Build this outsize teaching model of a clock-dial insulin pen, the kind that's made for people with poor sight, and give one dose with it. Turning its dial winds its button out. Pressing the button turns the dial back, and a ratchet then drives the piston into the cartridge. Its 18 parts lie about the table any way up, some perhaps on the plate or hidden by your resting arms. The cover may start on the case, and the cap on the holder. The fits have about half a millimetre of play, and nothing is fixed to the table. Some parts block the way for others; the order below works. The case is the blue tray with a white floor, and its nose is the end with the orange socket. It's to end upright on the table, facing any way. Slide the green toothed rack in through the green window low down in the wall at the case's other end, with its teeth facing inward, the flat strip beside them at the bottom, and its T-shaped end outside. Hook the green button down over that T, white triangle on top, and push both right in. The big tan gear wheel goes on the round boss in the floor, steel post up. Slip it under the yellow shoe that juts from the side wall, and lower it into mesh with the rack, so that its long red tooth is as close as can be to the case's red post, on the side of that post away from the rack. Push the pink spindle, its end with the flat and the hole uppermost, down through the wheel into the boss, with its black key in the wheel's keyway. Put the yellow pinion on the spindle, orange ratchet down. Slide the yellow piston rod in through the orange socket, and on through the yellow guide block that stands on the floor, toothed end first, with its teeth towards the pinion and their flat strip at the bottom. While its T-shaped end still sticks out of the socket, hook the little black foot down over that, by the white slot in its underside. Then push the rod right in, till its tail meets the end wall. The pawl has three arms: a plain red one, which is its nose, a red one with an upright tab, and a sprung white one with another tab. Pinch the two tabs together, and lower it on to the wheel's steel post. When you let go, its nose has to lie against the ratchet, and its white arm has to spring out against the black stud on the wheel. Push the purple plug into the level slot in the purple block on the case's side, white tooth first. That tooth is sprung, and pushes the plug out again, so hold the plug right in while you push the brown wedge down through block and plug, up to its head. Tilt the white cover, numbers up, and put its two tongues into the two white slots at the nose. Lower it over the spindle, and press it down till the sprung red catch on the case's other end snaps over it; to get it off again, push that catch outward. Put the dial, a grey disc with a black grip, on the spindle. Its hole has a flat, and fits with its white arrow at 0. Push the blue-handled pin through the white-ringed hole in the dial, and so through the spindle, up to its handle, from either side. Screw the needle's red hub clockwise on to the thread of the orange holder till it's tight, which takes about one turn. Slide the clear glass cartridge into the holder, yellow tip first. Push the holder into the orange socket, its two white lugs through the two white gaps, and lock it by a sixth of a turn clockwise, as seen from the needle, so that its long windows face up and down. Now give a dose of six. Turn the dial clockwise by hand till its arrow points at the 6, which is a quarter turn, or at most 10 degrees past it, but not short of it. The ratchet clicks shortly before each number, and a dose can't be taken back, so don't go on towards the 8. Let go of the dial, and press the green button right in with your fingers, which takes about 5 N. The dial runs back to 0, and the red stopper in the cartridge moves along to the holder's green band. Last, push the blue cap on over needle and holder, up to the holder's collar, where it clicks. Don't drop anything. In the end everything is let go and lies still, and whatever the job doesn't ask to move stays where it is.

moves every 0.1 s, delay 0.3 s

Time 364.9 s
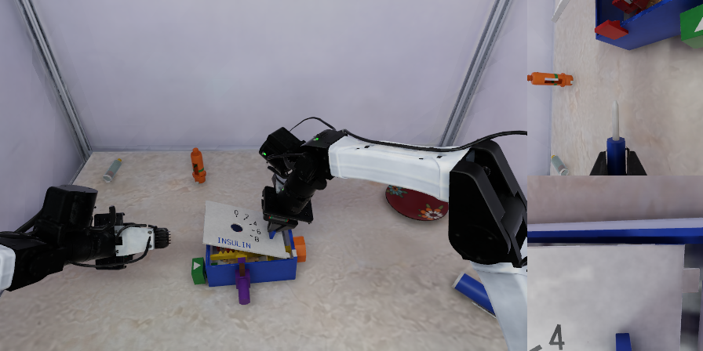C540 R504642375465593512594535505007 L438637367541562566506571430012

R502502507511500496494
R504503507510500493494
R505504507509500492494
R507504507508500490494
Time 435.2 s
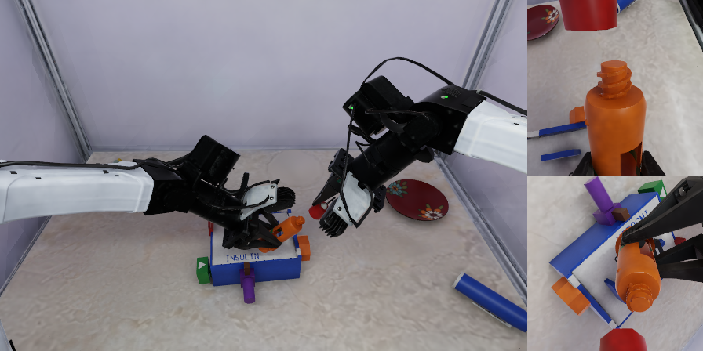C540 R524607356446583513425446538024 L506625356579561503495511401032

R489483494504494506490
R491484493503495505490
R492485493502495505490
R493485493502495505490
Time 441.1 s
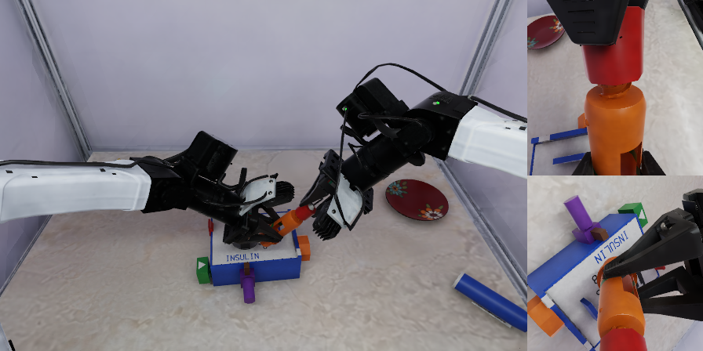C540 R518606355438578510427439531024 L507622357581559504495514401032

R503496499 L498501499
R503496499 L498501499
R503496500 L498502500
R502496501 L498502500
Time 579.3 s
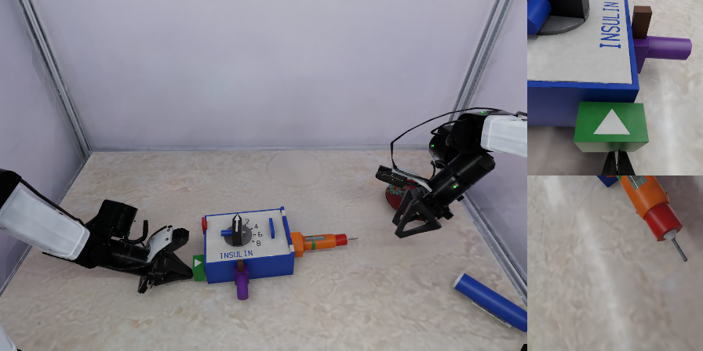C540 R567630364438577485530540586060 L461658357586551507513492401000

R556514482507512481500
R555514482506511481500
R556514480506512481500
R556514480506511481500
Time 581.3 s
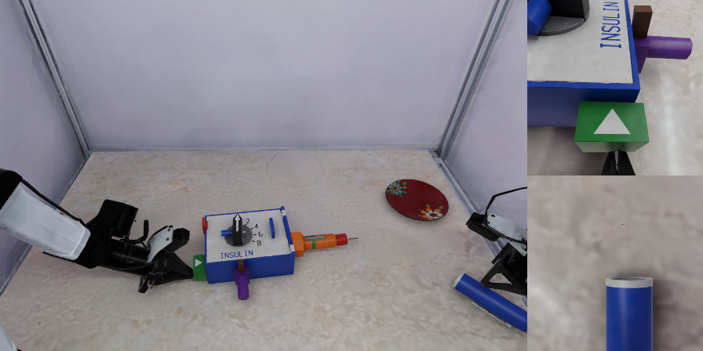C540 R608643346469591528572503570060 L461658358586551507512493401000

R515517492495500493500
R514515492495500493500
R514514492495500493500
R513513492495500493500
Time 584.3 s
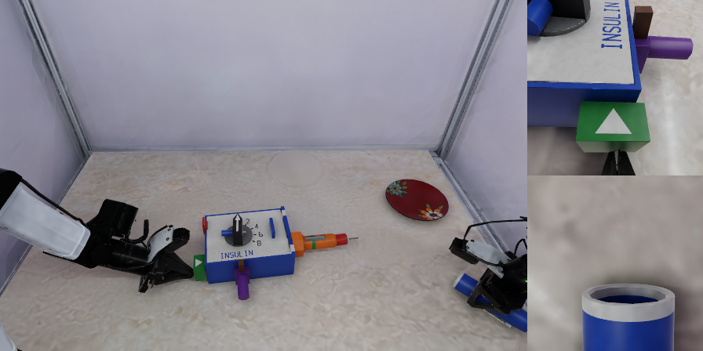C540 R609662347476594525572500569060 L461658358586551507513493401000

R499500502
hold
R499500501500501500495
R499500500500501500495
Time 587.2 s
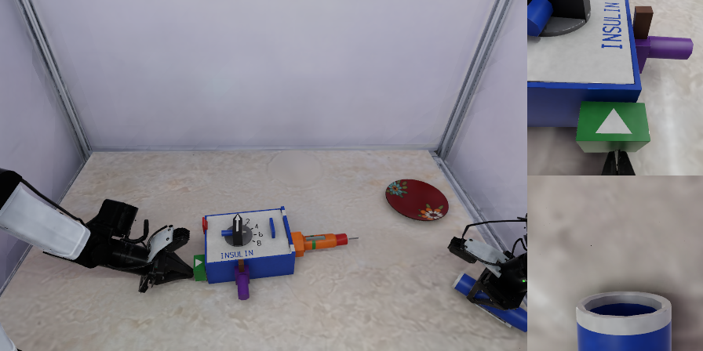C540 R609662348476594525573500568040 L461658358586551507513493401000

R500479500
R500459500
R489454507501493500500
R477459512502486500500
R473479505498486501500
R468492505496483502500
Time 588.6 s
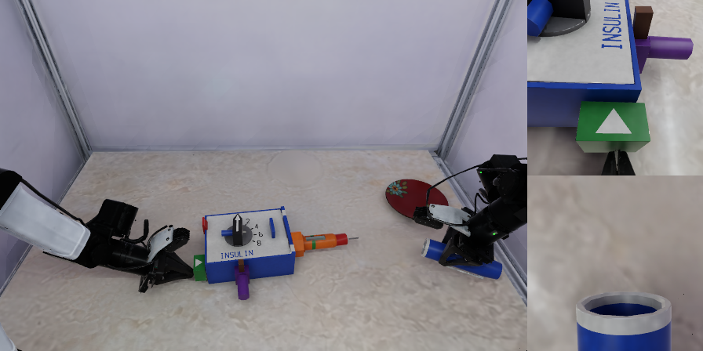C540 R591647362469594516541498591040 L461658358586551507513493401000

R459499524503474503500
R460508521502475503500
R464515517501477502500
R471518512500481502500
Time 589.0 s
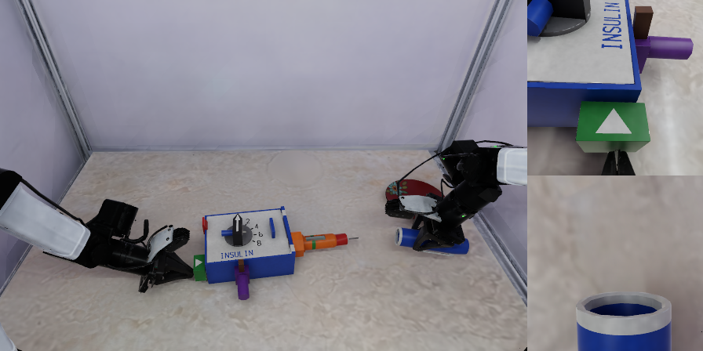C540 R580647371466593512518494598040 L461658358586551507513493401000

R473515507500486502500
R475509505502490503500
R475505503502493503500
R478504503502494503500
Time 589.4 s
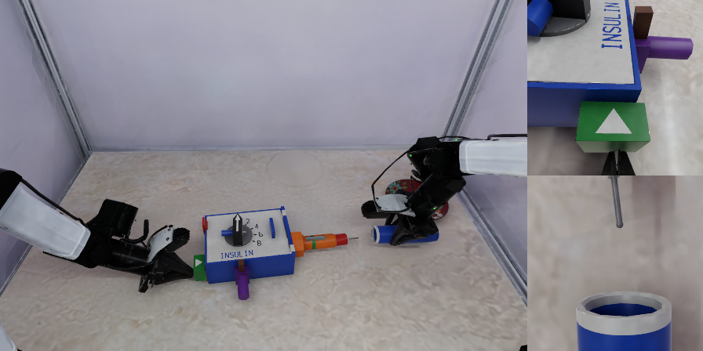C540 R570652377464593504497495600040 L461658358586551507513493401000

R480502503501497503500
R483501502501498503500
R484499500501499503500
R484498500501500503500
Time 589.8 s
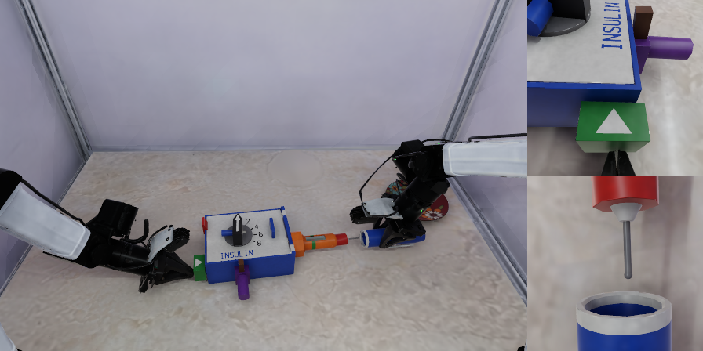C540 R565654378464593501489495599040 L461658358586551507513493401000

R484498500500501503500
R484498500500501503500
R488499500500501503500
R491499500
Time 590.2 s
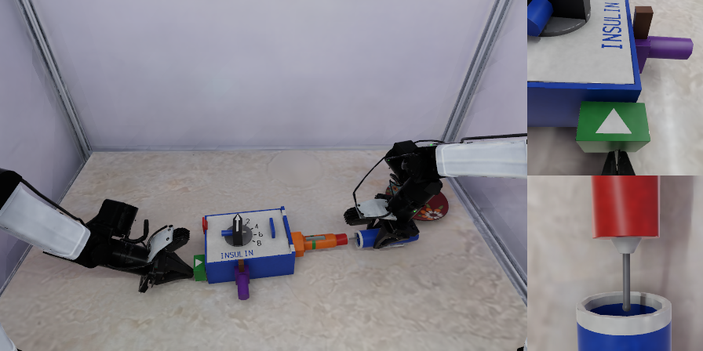C540 R562655378464593501487493599040 L461658358586551507513493401000

R493499500
R494500500
R494500500
R494500500
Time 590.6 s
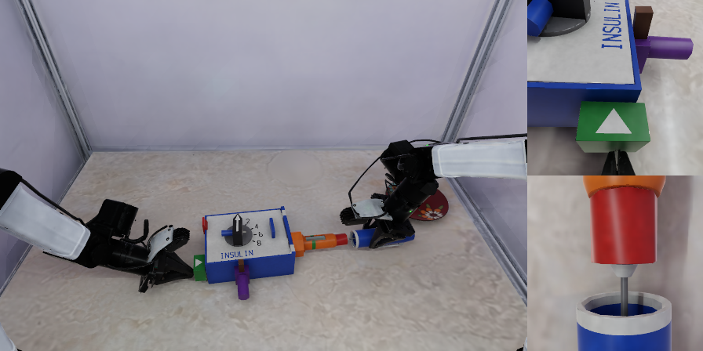C540 R560654378463593502487493599040 L461658358586551507513493401000

R494500499
R495500499
R497500499
hold
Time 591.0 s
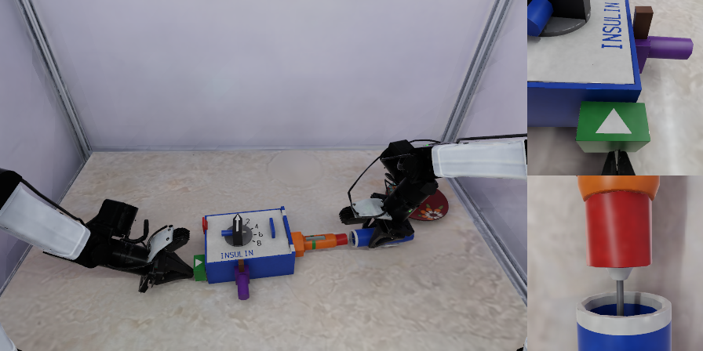C540 R559654378463593502488493599040 L461658358586551507513493401000

hold
hold
hold
R498500498
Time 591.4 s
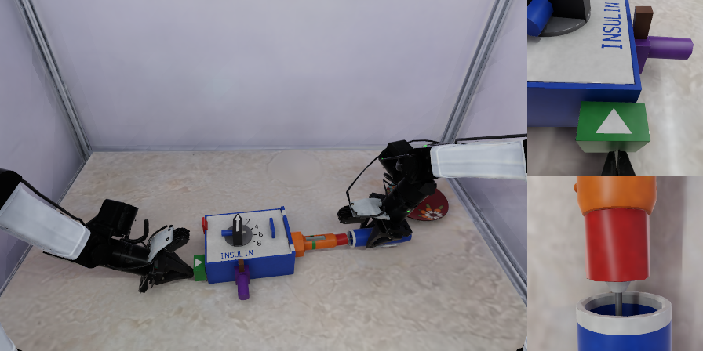C540 R558654378461592502488493599040 L461658358586551507513493401000

R494500498500499501500
R491500497
R489500498
R488500498
R487500498
R485499499
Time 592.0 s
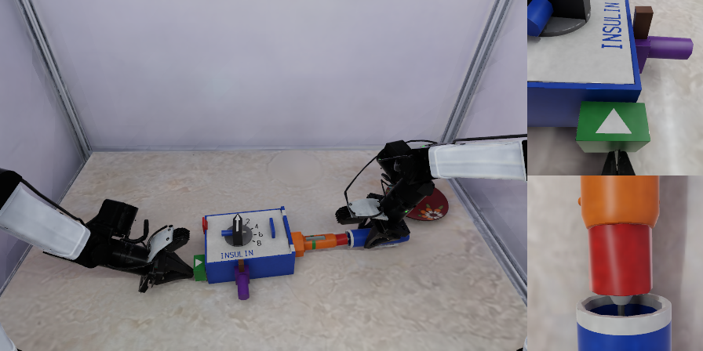C540 R556654378461592502487493599040 L461658358586551507513493401000

R484498500
R489498501
R490498501
R493498502
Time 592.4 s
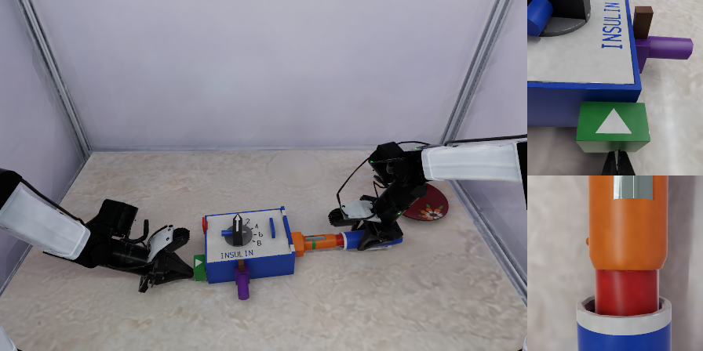C540 R552654376460592501486493599040 L461658358586551507513493401000

R492498502
R491499502
R491499501
R491499500
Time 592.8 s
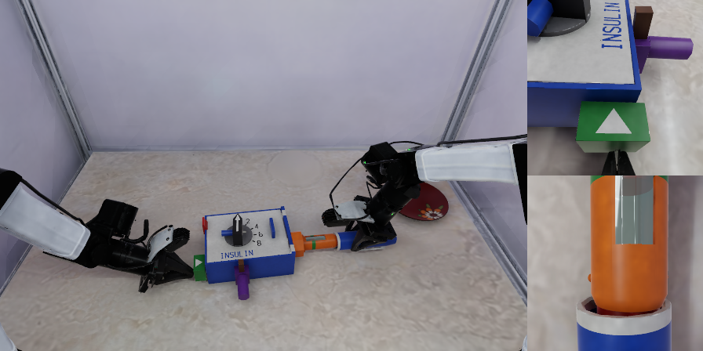C540 R548654376460591501487493599040 L461658358586551507513493401000

R494500500
R496500500
R496500500
R496500500
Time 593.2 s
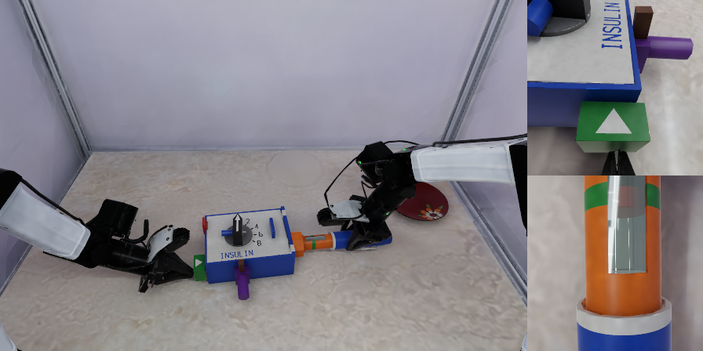C540 R546654376459591501488493599040 L461658358586551507513493401000

R496500500
R496500500
R497500500
R497500500
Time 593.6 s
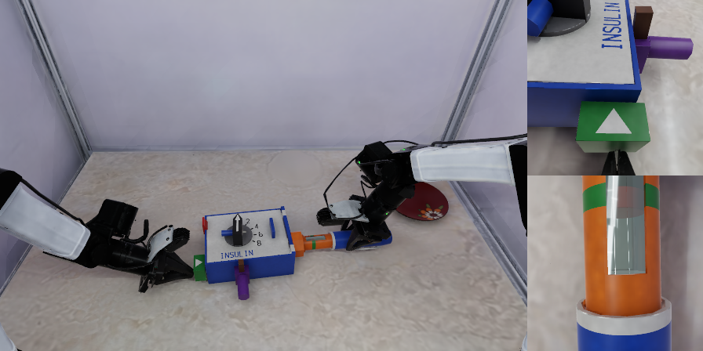C540 R546654376460592501488493599040 L461658358586551507513493401000

R497500500
R497500500
R497500500
R497500500
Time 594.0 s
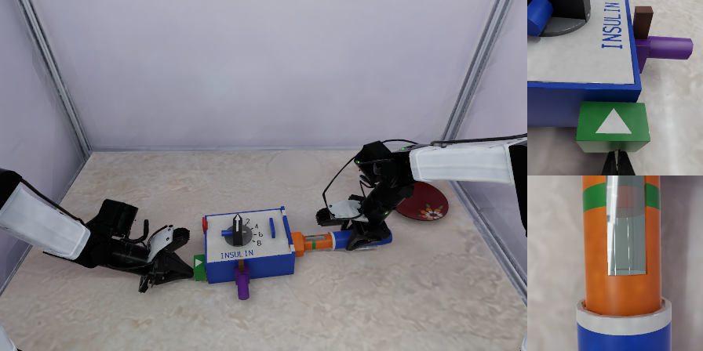C540 R546654376461592502488493599040 L461658358586551507513493401000

R497500500
R497500500
R494500500
R491500499499500501500
R491500499
R488499499
R494499499
R496499499
R497499499
R497499500
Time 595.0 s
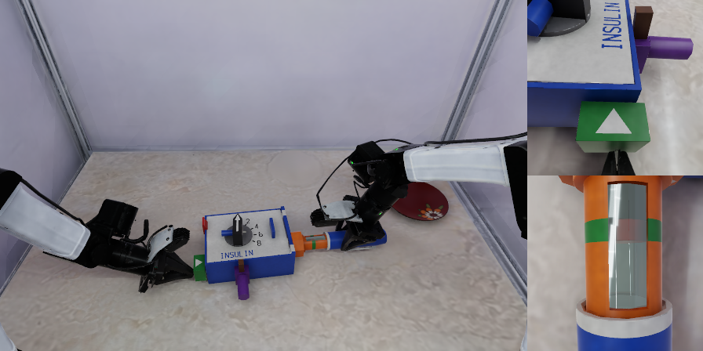C540 R543654376461592501487493599040 L461658358586551507513493401000

R498500500
hold
hold
hold
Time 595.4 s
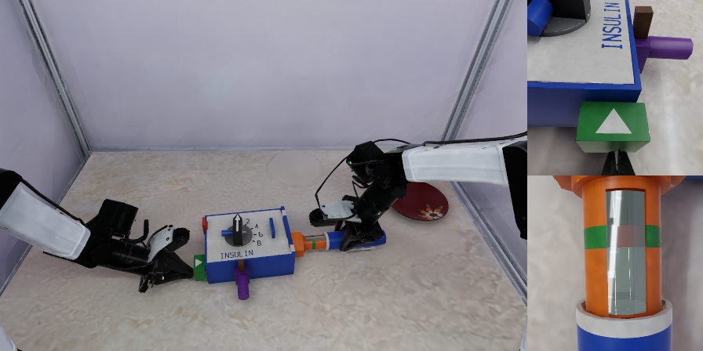C540 R542654376461592501488494599040 L461658358586551507513493401000

R491499499
R484499498
R477498497500500500500
R472499497
R477499497
R481499498
R486499498
R488499499
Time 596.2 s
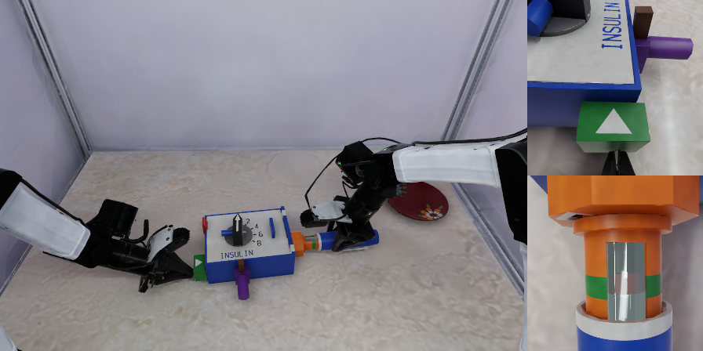C540 R537653375463593501487494599040 L461658358586551507513493401000

R487499499
R488499499
R490499499
R490499499
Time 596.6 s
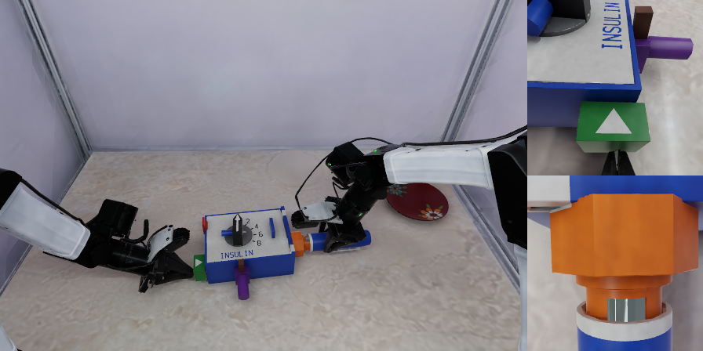C540 R533653374463593501488494599040 L461658358586551507513493401000

R489499499
R488499499
R489499499
R489499499
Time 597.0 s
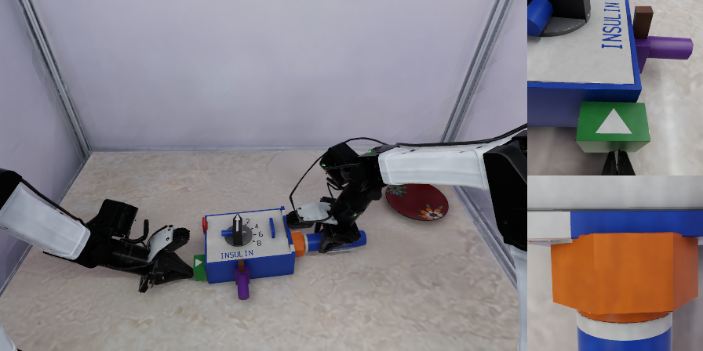C540 R531653374463593501488494599040 L461658358586551507513493401000

R489499499
R489499500
R489499499
R489499500
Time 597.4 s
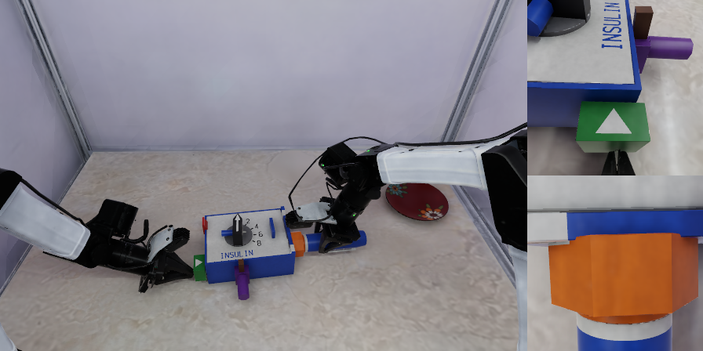C540 R531653374464593501489495599040 L461658358586551507513493401000

R489499499
R489499499
R489499500
R489499499
R489499499
R489499499
R489499499
R493499500501499501500 L490500498
R498500500500500500500 L479500497
R498500500500500501520 L471491496
R498500500500500501520 L466483492
R501499500500500500515 L470472488497501502500
R510498504500502498500 L475465486496502502500
R514498507501504497500 L482472486495502503500
R519488507501504497500 L487488484492502503500
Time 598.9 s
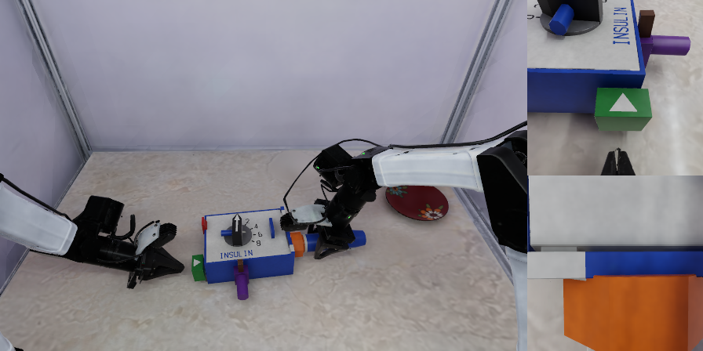C540 R527654372462592499486495599059 L455654359586549510514496401000

R523477506501503497500 L491503483490501503500
R526467505501503497500 L493510485490500502500
R526459504502502497500 L493508489492500502500
R523457502503501498500 L494507491494499502500
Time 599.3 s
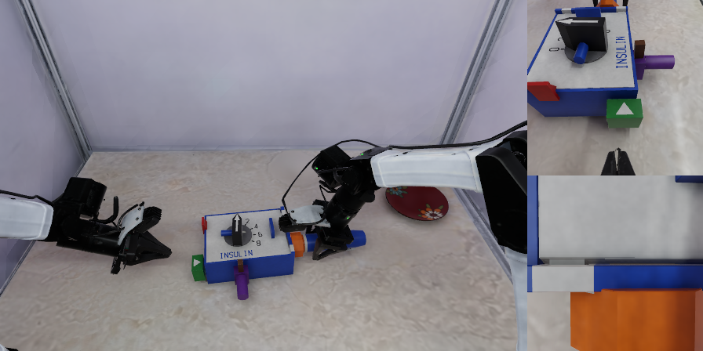C540 R527654372461592499486496599059 L451643359586549511512500401000

R519460500503500498500 L494507491494499502500
R516466498502500498500 L495506493495499501500
R514472498 L496505494496500501500
R514475498 L498504495497500501500
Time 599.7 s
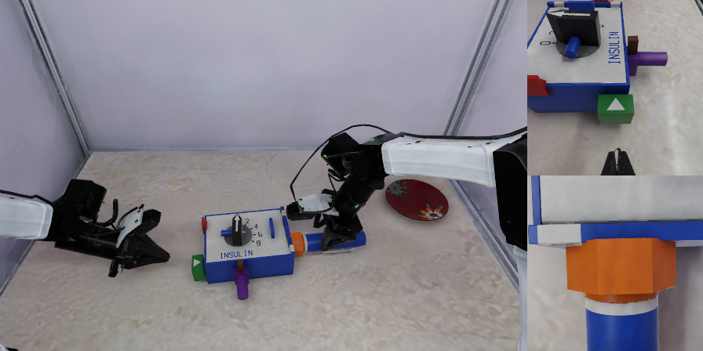C540 R531646374462592499489496599059 L450644358586550509512497401000

R513476499 L499503496
R513476499502500498500 L500502498
R512475500503500498500 L500502499
R512475500503500499500
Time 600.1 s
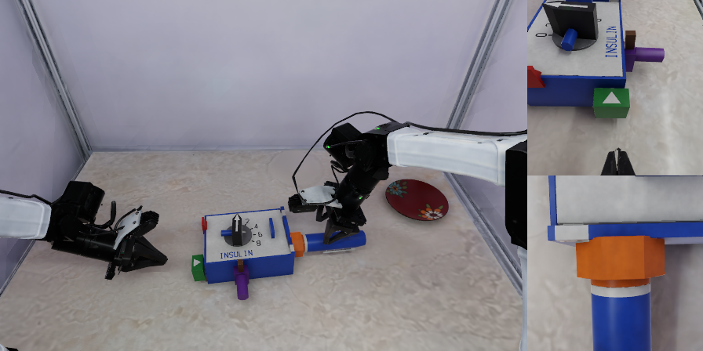C540 R531642373463593498489497599059 L449645357586551508512494401000

R512477500503500499500
R513480500503500499500
R512482500503500499500
R512484500503500499500
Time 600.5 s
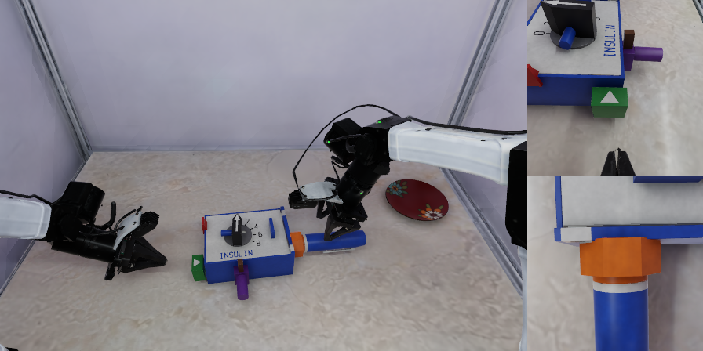C540 R531639373463593498489497599059 L449645356586551507512493401000

R511484501504500499500
R511484501504500499500
R510485501504500499500
R508491501
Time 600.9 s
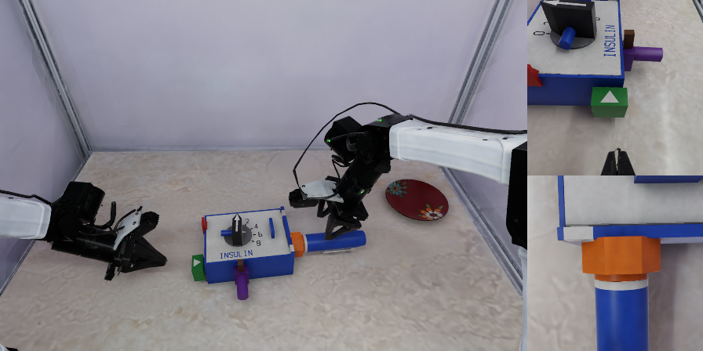C540 R532638373463593498488498599059 L449645356586551507512493401000

R505499501
R502504501
R501505501
R500505501
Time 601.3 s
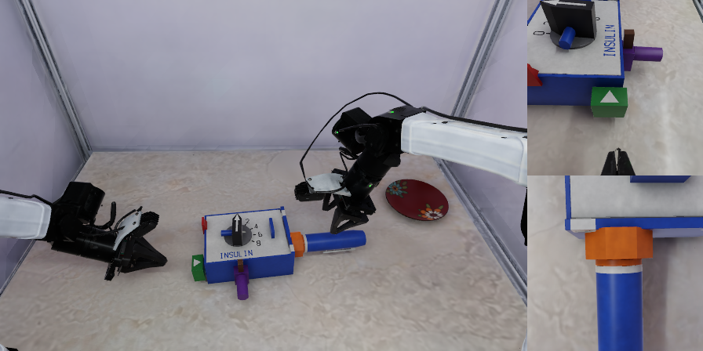C540 R534633373462593501488494599059 L449645356586551507512493401000

R499504501
R499504501
R499504501
R499504501
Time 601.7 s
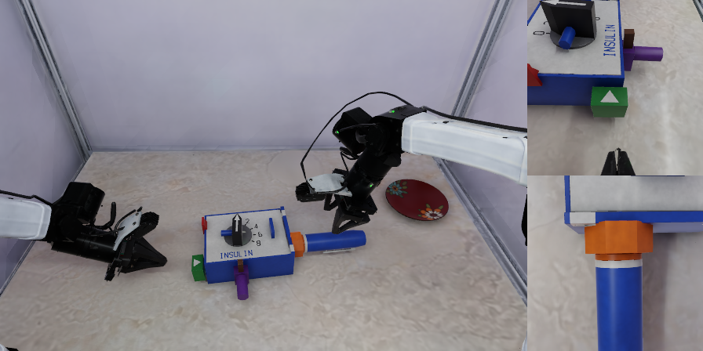C540 R535633373464593501488494599059 L449645356586551507512493401000

R499504500
R499504500
R499503500
R499502500
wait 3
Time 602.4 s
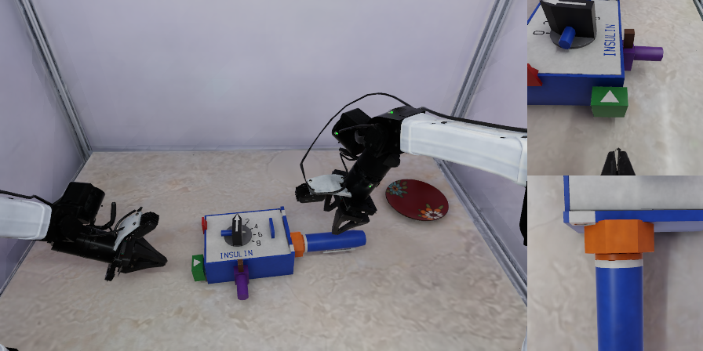C540 R535634373464593501488495599059 L449645356586551507512493401000

hold
L500500500500500500540
L500500500500500500540
L500500500500500500540
L500500500500500500521
L500500500500500500517
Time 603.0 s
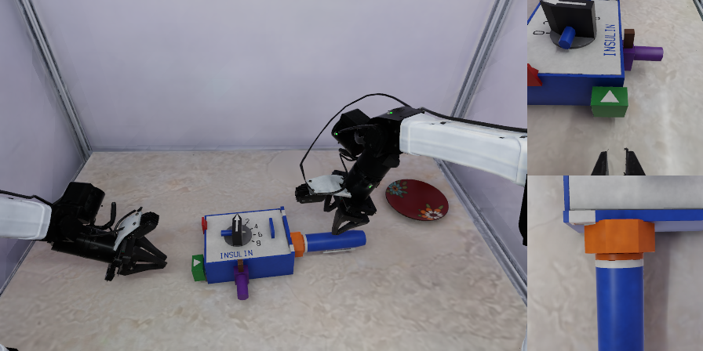C540 R535634373464593501488495599059 L449645356586551507512493401025

L500500500500500500507
hold
hold
hold
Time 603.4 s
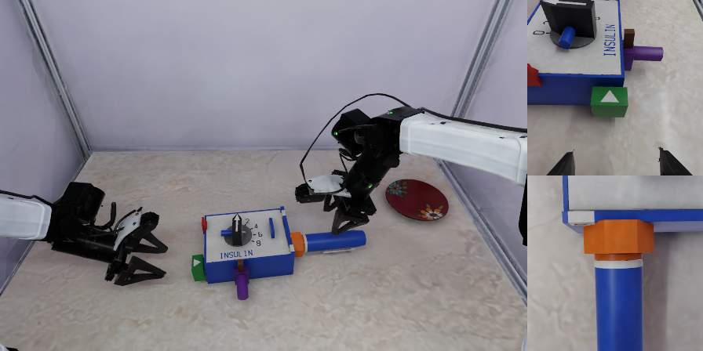C540 R535634373464593501488495599059 L449645356586551507512493401059

hold
hold
hold
hold
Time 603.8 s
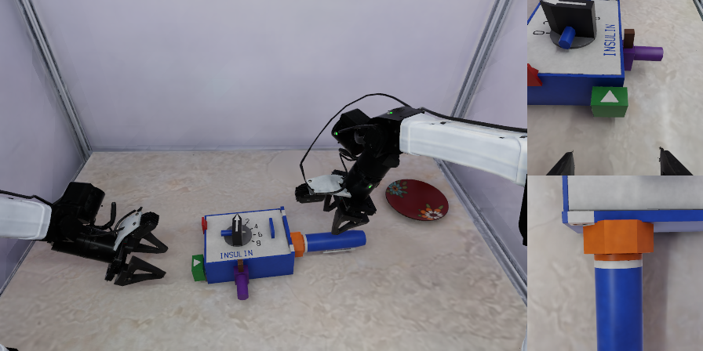C540 R535634373464593501488495599059 L449645356586551507512493401059

hold
hold
hold
hold
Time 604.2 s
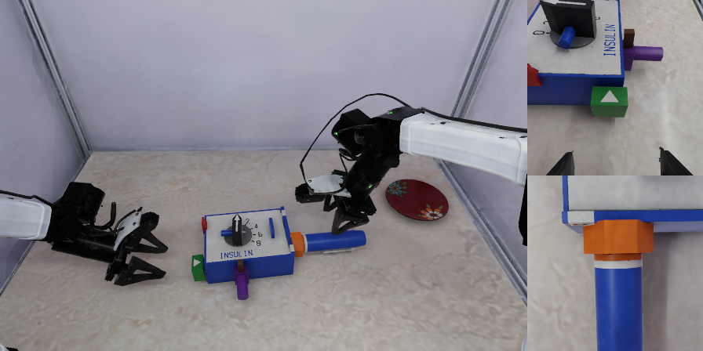C540 R535634373464593501488495599059 L449645356586551507512493401059

hold
hold
hold
hold
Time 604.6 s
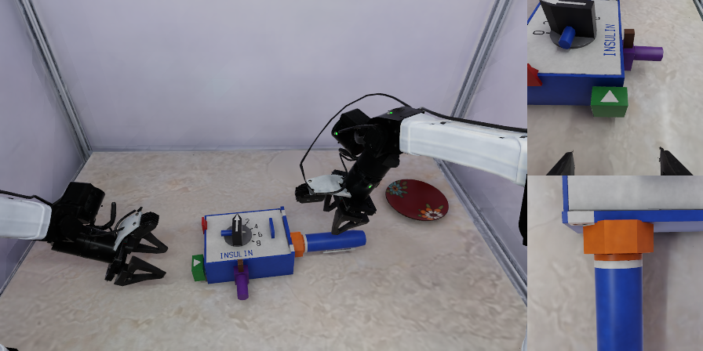C540 R535634373464593501488495599059 L449645356586551507512493401059

done
